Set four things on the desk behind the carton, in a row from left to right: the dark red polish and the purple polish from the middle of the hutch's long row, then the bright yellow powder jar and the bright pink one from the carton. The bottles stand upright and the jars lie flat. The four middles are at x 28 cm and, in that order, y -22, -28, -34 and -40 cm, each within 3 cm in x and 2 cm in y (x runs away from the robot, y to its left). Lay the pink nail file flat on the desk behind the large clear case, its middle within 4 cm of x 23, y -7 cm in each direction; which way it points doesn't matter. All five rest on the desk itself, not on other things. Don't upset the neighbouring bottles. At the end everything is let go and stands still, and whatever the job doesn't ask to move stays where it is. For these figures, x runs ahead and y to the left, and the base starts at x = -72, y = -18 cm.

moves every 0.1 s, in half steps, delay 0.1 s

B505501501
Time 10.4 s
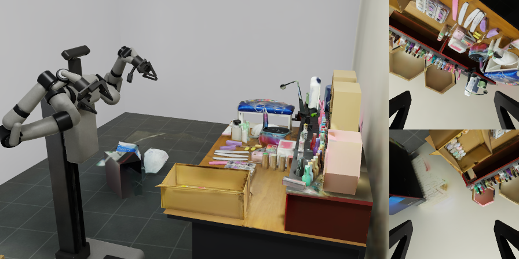C520 R408623654574562474558460571089e310652650 L450621773576561475497541591089e377652838

B510503502
B514504503
B517505504
B518506504
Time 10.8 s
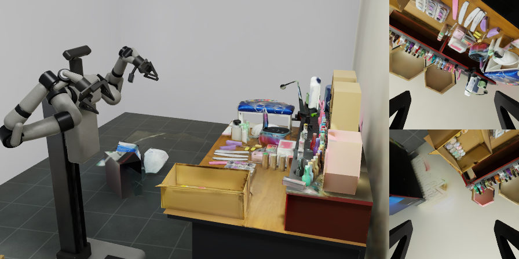C520 R410623654574562474558460571089e313652649 L452621773576561476496541591090e379652837

B518506504
B518506504
B518506504
B518506504
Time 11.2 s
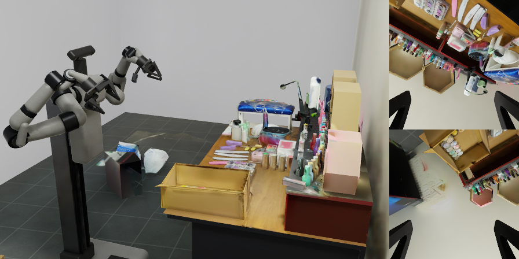C520 R416623654574562475557460572089e318652649 L457621774576561476496541591090e383652837

B518507505
B518507505
B518507504
B518506504
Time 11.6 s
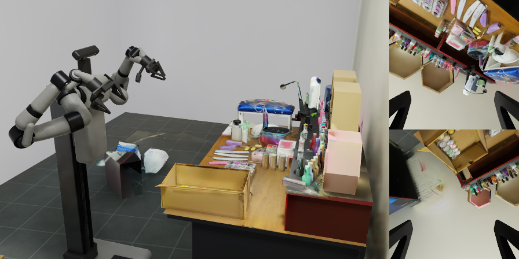C520 R422623655575562475557460572089e324652648 L461621775576561477495541591090e387652837

B518506504
B518506504
B518506504
B518506504
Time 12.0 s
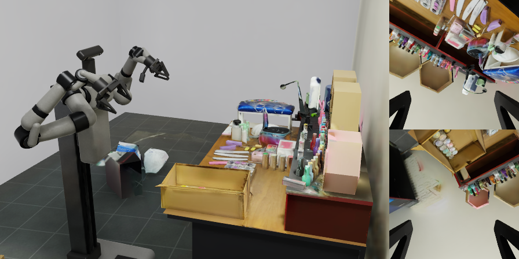C520 R428623655575562476556460573089e330652648 L466621775576561478494541591090e391652837

B518506504
B518506504
B518506505
B518506505
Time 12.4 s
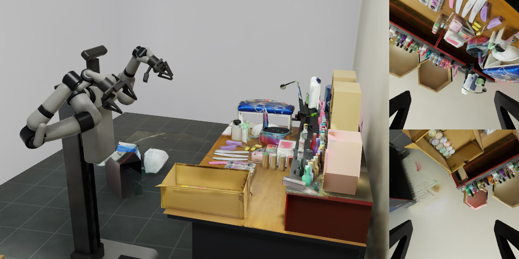C520 R433623655575562477555460573089e336652647 L471621776576561478493541591090e395652837

B518506504
B518507504
B518507504
B518507504
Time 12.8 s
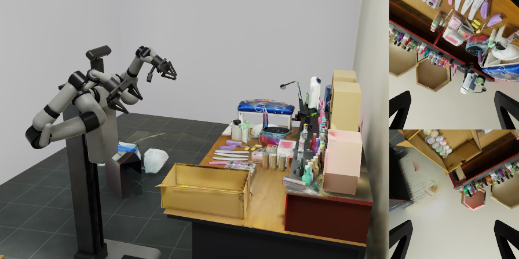C520 R439623656575562477555460574089e341652647 L475621777577561479492541591090e399652838

B518506504
B518506504
B518506505
B519506505
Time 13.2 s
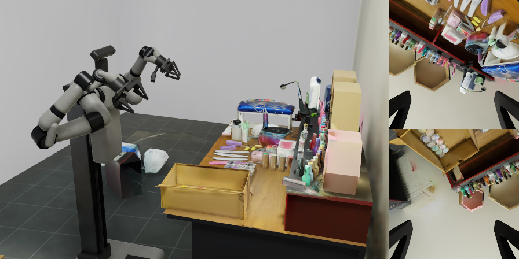C520 R445623657575562478554460574089e347652647 L480621778577561480492541591090e403652838

B519506504
B519506504
B518506504
B518506504
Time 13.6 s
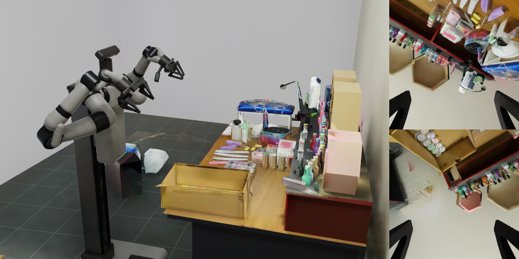C520 R451623657576562479553460575089e353652646 L485621779577561480491541591090e407652838

B518506504
B518506504
B518506504
B518507505
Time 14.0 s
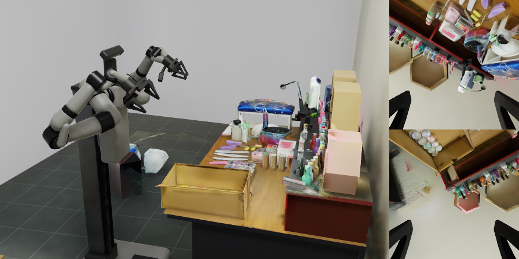C520 R456623658576562479553460575089e359652646 L489621780577561481490541591090e411652838

B518507505
B518507504
B518506504
B518506504
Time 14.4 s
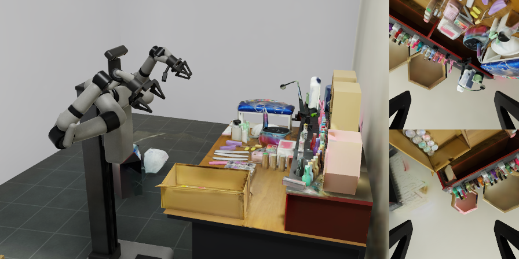C520 R462623659576562480552460576089e365652646 L494621781577561482489541591090e415652839

B518506504
B518506504
B518506504
B518506505
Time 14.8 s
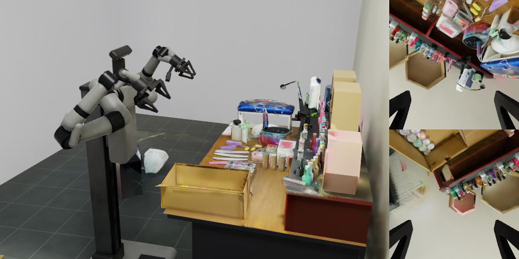C520 R468623659576562481551460576089e371652646 L499621782578561482488541590090e420652839

B518506505
B518506504
B518506504
B519506504
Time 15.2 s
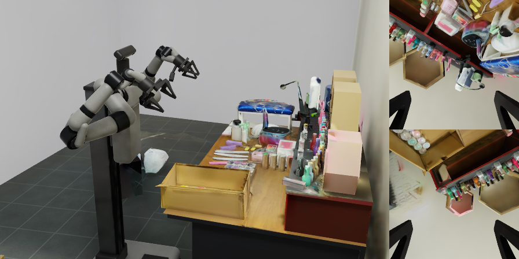C520 R473623660576562482551460577089e377652646 L503621783578561483487541590090e424652839

B519506504
B518506504
B518506504
B518506504
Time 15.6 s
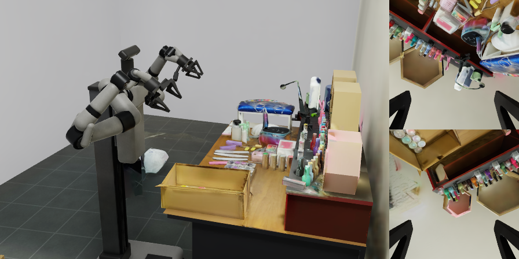C520 R479623661576562482550460577089e382652646 L508621784578561484487541590090e428652840

B518506504
B518507505
B518507504
B518507504
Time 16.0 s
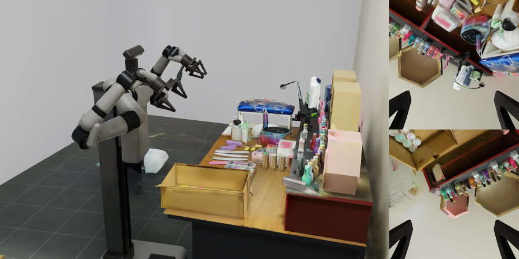C520 R485623662577562483549460578089e388652646 L512621785578561485486541590090e432652840

B518506504
B519506504
B519506504
B519506505
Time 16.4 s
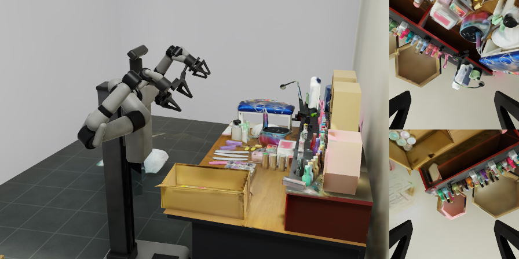C520 R491623663577562484549460578089e394652646 L517621786578561485485541590090e436652841

B518506505
B518506504
B518506504
B518506504
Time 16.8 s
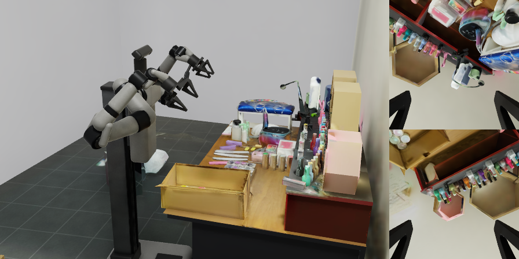C520 R496623664577562484548460578089e400652646 L522621788578561486484541590090e440652841

B518506504
B518506504
B518506504
B518506504
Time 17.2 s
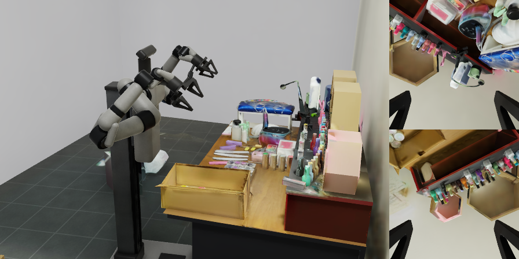C520 R502623665577562485547460579089e406652646 L526621789578561487483541590090e444652842

B518506505
B518506505
B518506504
B518506504
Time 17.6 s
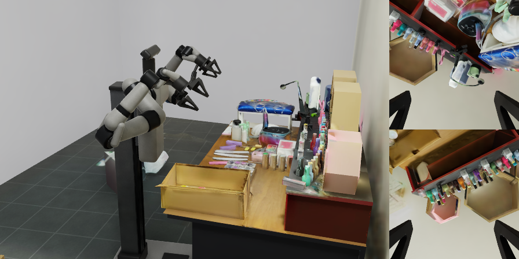C520 R508623666577562486546460579089e412652646 L531621790578561487483541590090e448652842

B518506504
B518506504
B519506504
B519507504
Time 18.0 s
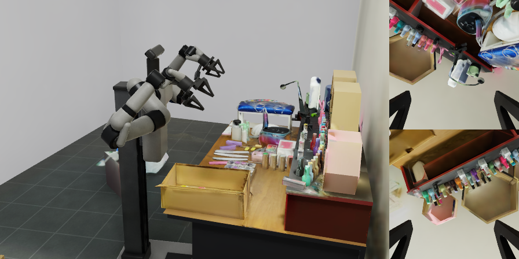C520 R513623667577562486546460580089e417652647 L535621791579561488482541589090e452652843

B519507505
B518507505
B518506504
B518506504
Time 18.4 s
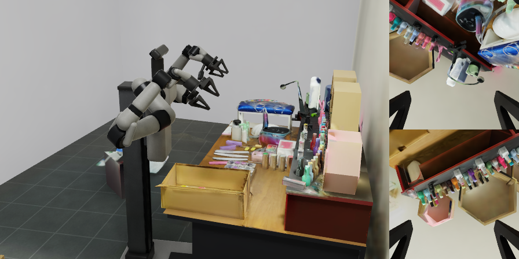C520 R519623669577562487545460580089e423652647 L540621793579561489481541589090e456652844

B518506504
B518506504
B518506504
B518506504
